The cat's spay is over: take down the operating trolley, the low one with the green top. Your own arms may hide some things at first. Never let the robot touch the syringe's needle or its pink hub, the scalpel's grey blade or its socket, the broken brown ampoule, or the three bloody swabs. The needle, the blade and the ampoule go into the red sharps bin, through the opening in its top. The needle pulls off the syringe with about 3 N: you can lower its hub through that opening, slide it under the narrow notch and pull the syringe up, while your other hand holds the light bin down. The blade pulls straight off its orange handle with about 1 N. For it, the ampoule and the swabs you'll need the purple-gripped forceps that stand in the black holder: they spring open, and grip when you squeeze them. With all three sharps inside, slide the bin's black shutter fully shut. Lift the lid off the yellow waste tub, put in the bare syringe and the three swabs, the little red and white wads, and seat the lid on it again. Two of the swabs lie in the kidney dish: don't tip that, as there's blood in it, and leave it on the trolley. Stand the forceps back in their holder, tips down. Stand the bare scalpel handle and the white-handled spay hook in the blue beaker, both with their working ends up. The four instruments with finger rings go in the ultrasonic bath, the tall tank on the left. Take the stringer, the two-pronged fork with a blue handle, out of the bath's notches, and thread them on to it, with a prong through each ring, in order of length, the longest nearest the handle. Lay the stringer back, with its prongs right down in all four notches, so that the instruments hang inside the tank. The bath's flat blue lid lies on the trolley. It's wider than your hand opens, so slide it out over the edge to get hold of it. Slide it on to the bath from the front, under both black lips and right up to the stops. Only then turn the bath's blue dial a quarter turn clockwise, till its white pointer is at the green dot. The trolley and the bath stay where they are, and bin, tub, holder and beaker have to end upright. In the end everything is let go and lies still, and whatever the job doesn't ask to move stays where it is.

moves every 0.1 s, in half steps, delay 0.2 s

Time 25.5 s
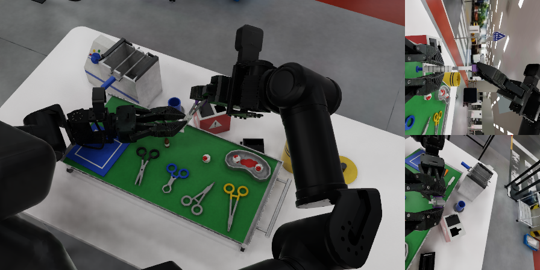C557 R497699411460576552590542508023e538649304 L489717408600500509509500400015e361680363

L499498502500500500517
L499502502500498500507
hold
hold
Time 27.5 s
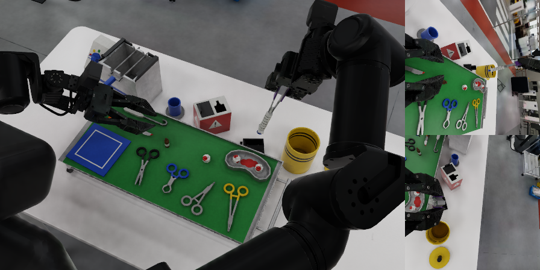C557 R547691408496592539595516472023e537627313 L468720409584554499492509401028e341655374

R564502495488514488490 L478486510513516552500e564462541
R544496497491510488490 L477488511513516555500e578462541
R523500497496506495490 L477488511511514554500
R506496499 L477488511511514554500
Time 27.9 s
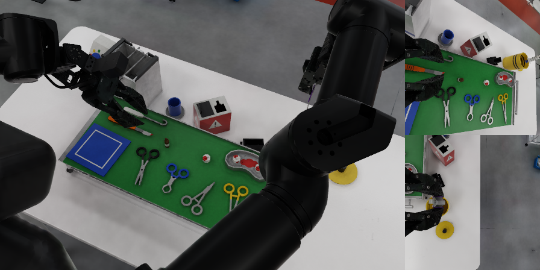C557 R565692406511595529591503459023e528617323 L461721410555583496478510403028e351645382

R503496499 L470494514513512555500
L470494514513514555500
L470496514512512550500
L473496517511508544500
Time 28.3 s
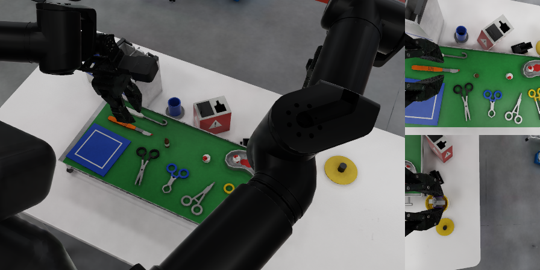C557 R566692406512595528590501457023e524615326 L455720411518598499465505407028e370635388

L478496512509506531500
L485496512506504520500
L490498508504502509500
L497498505
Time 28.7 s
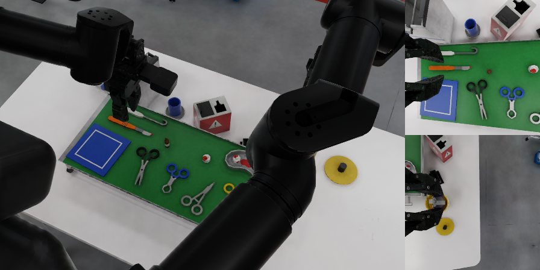C557 R566692406512595528590501457023e523615326 L450719413492600504458500409028e386627389

hold
hold
hold
R501522498 L498522503
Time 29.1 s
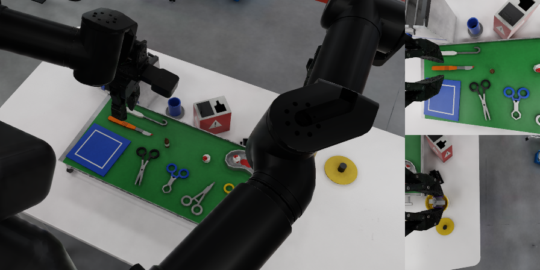C557 R566692406513595528590501457023e524615326 L450719413489599505457500410028e388626389

R501544498 L496548507
R499568497 L492562502
R499576497 L493560500
R498582496498500499490 L496548500
R500580496 L496538500
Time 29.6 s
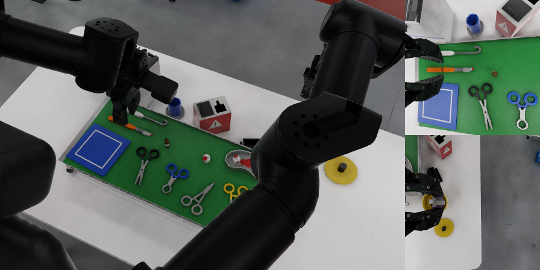C557 R566700406513595528590500457023e526620325 L449728415490599506457501410028e388630388

R498570496 L498522499499498502471
R498560496 L499510497499498502471
R498544496 L499502497500500500480
R499534497 L498502499500500500488
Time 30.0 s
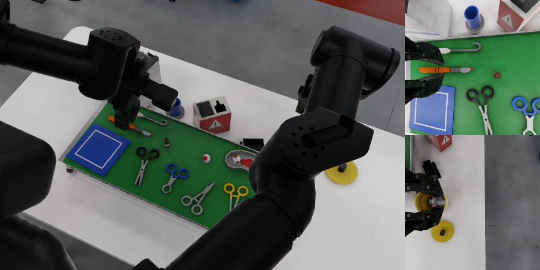C557 R566714406514595528590500457023e526627324 L448734415489599505458500409016e389634388

R501520498500500500514 L499502497500500500488
R498510499500500500508 L499502497500500500488
R500504500500500500507e495500504
Re492498505
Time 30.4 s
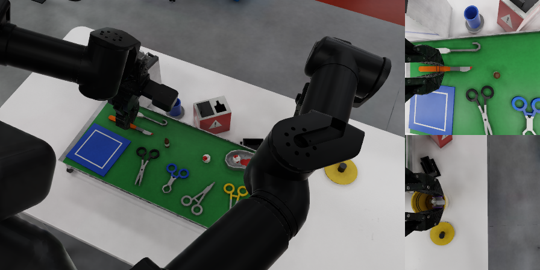C557 R566719405513595527590499457027e524630325 L448734415489599506458501409012e389634388

hold
hold
hold
hold
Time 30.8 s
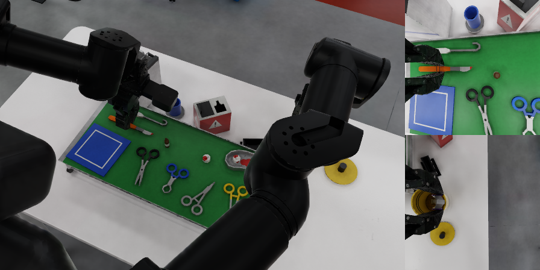C557 R566720405513595527590499457032e524630325 L448734415489599506458501409012e389634388

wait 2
L498478499
L498454499
L513438506499496490490
L522438506498494480490
L535452505499488464490
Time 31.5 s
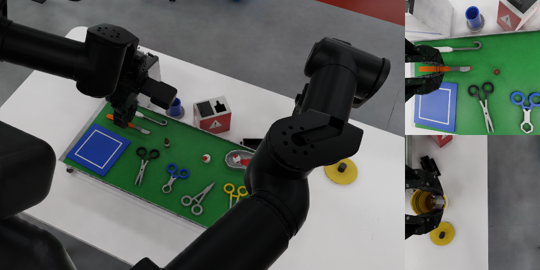C557 R566720405514595527590499457032e524630325 L448729414490599504458499409012e387632388

L546466502497486451490
L549478497492484444490
L554480496490482440490
L554480496490482440490
